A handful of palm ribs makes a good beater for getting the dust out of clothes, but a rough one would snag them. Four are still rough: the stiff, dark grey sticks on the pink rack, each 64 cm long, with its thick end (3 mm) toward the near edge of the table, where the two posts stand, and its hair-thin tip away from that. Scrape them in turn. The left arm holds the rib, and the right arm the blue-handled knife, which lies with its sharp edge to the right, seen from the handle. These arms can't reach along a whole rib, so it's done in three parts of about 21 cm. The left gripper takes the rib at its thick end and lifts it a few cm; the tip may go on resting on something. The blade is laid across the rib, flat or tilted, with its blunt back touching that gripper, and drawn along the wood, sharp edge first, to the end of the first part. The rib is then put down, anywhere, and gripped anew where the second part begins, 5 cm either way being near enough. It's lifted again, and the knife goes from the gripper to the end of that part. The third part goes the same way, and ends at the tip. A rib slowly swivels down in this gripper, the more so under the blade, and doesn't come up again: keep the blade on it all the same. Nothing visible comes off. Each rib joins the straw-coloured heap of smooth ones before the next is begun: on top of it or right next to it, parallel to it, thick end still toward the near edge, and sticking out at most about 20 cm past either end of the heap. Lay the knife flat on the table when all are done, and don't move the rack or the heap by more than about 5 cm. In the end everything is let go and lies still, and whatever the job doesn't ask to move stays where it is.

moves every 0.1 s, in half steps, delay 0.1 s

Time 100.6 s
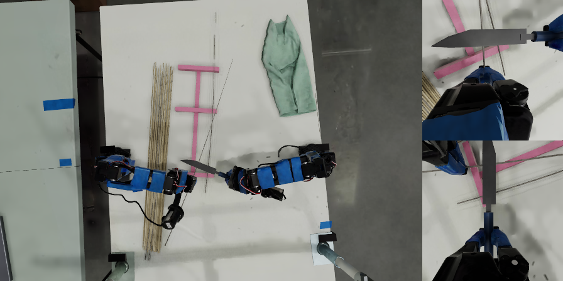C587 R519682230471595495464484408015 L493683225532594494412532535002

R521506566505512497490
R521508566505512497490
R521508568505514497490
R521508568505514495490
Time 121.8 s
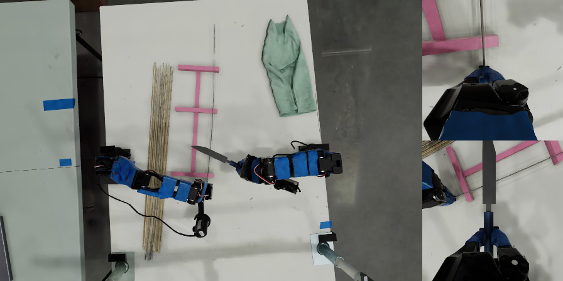C587 R527674237472596497459486410015 L505695217524597494404525510002

L501500504500500500506
L499476504
L494456507500504498500
L484450517504516493500
L474454525506526491500
L465464530507528493500
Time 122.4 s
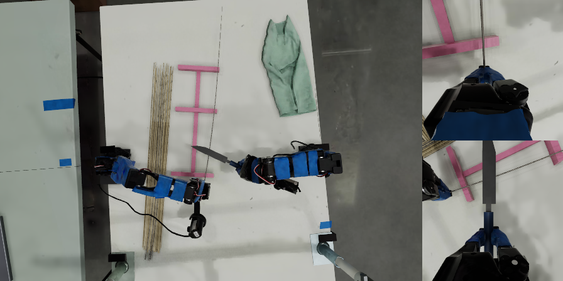C587 R527674237472596497459486410015 L501689219523597495405524518002

L467464530508526491500
R489502494500498502490 L470470527506522493500
R474504487 L477476522506518493500
R462508478500494502490 L489492512503508495500
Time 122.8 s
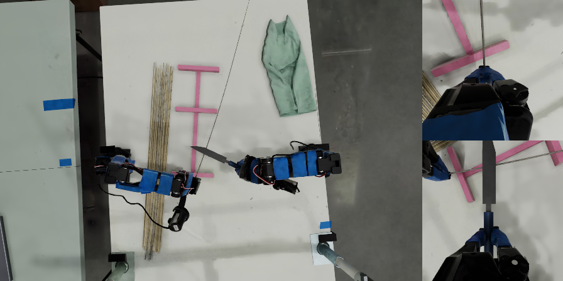C587 R525675237471596497459485410015 L494684224525597496410524536002

R456508475500492502490 L499502504
R473506484 L502504502
R476502487
R474504487500496500490 L504496503
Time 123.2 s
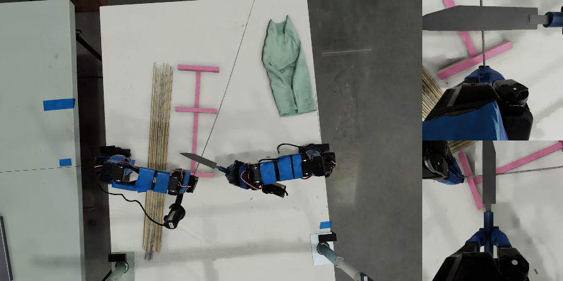C587 R518676233471596496463485409015 L493684225525597496411525539002

R475506485 L504496501
R486504491 L504496501
R494502489
R501506486
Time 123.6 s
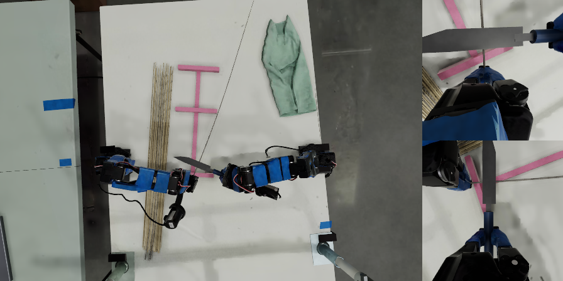C587 R514677231471596495464485408015 L493684225525597496411525538002

R501506484498500502490
R499506485
R499500485
R499500485
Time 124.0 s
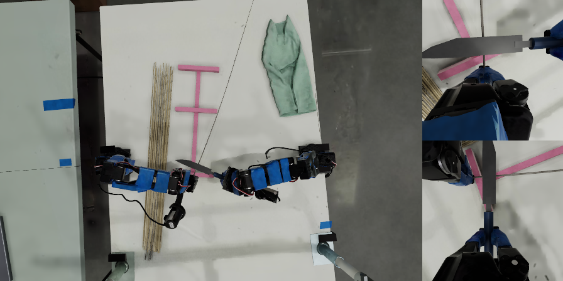C587 R515680228473596495464485408015 L493684225526597496411525538002

R498500489
R497496495
R498494498
R498494500
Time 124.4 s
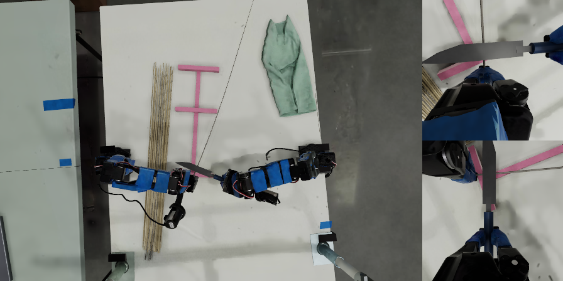C587 R515680227473596494464484408015 L493684225526597496411525538002

R498496500
R498496500
R498494500
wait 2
R498516489498500500490
R497532477
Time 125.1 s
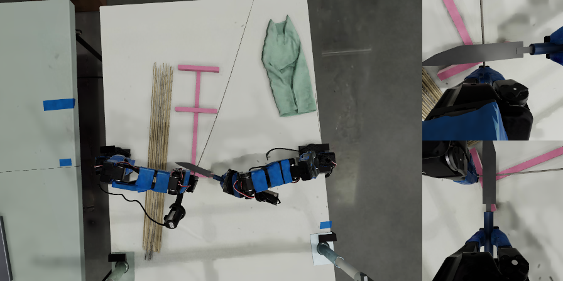C587 R514680226471595494464483408015 L493684225526597496411525538002

R502526468496500499490
R506514469496500501490
R506508479
R505506485
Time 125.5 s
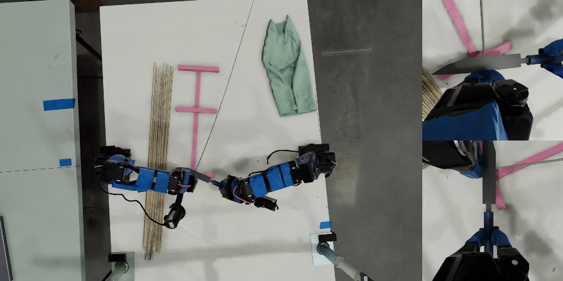C587 R514683221469595491463480410015 L493684225526597496411525538002

R510500510
R517500536505498497490
R525498558507502495490
R525498570507506495490
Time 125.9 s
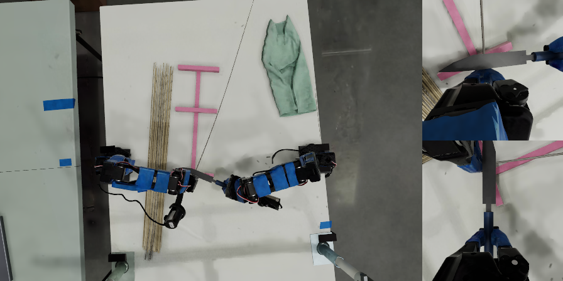C587 R517683223470595492464481409015 L493684225526597496411525538002

R528500575507508495490
R526502573507510495490
R526502573505510495490
R526504573507510495490
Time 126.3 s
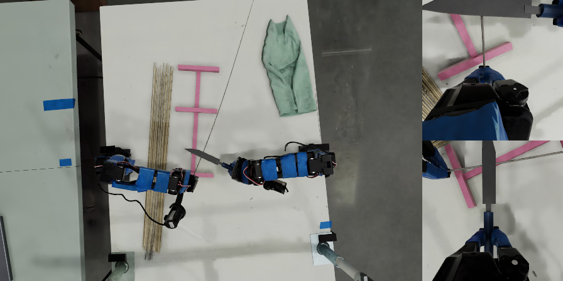C587 R522682237472596498459486410015 L493684225526597496411525538002

R528506573507510495490
R528508573505510495490
R526508573505510495490
R526508573505510495490
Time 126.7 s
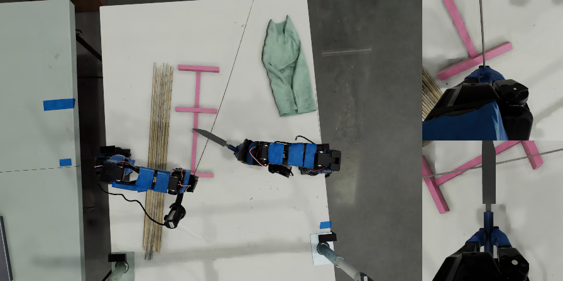C587 R527683253474596504453491412015 L493684225526597496411525538002

R528510571505510495490
R531510570505508495490
R525488556503506495490
R518466544503506495490
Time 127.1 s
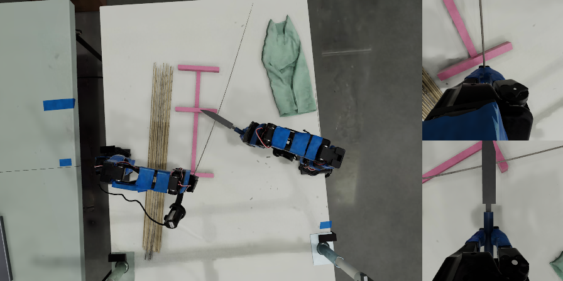C587 R532684265477597509449495414015 L493684225526597496411525538002

R509456504502494498490 L487496493497494504500
R508462471500482498490 L474490487496488507500
R510474461499480496490 L461488482494480511500
R509486465499482496490 L451490478493478515500
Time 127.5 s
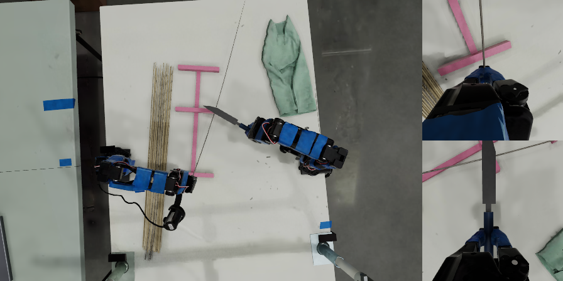C587 R534676265478597509452497412015 L492682224527596495409527532002

R508496481499490496490 L448494473494476517500
R506500493 L448500467496474518500
R505502497 L458524457500484520500
R504502499 L472544449503492523500
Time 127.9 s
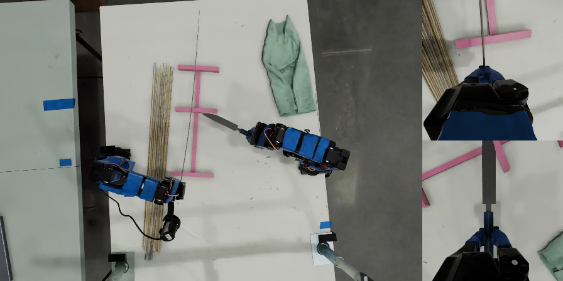C587 R535675262477597508457497410015 L483681219518598494403519514002

L481542462506498520500
R504502499 L488548467507502518500
L493554462507502516500
L489556471507502514500
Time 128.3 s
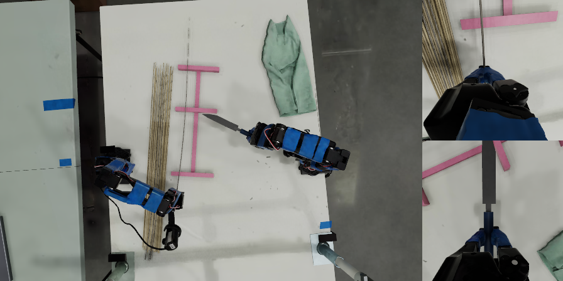C587 R535675262478597507457497410015 L480689211507600498401507512002

L489546482504500509500
L489526492503500505514
L488510498503500505511
L493486513502498502509
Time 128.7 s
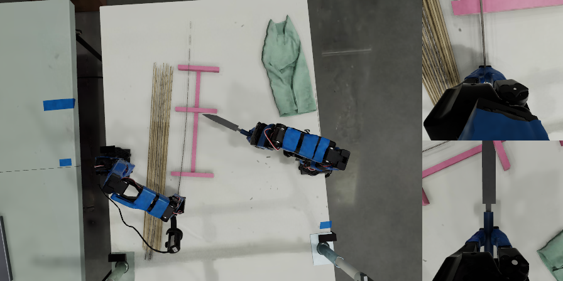C587 R535675262478597507458497409015 L480695208504600499401504514008

L497468526
L500470551502496502500
L502484570502494502500
L501494567501494504500
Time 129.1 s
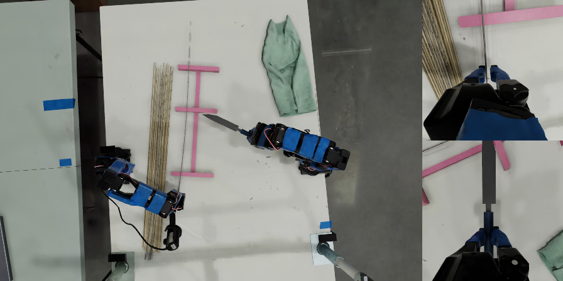C587 R535675262478597507458497409015 L480691213505600499401505514013

L498500569501494504500
L499504575501494504500
L500504580501492504500
L498504549502494502500
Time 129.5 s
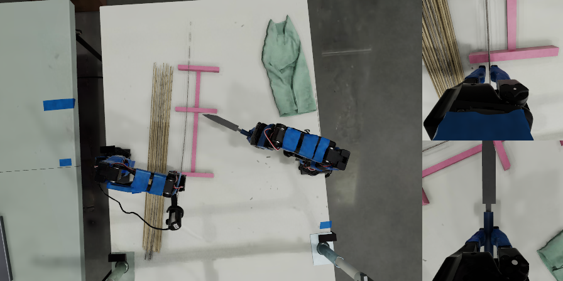C587 R535675262478597507458497409015 L480690227503600500401503512013

L498504549500494502500
L501504564
L503506578499492504500
L500506549499492504500
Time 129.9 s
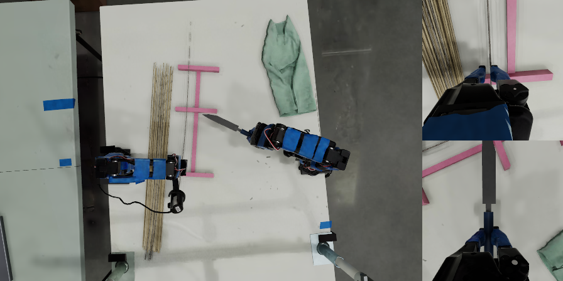C587 R535675262478597507458497409015 L481690239503600500401503511013

L496506548499492504505
L497506556
L498506561499494506500
L496506548499494506500
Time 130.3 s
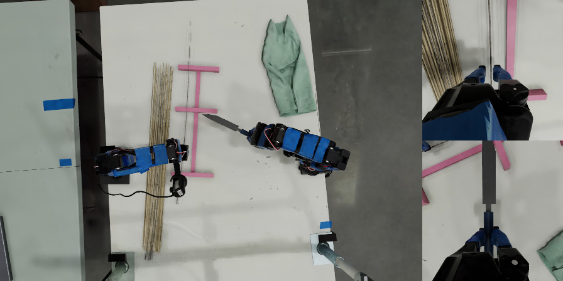C587 R535675262478597507458497409015 L482690249504600501400504509017

L494506527499496506500
L494506521499496506500
L494504521499498506500
L493506523499498506500
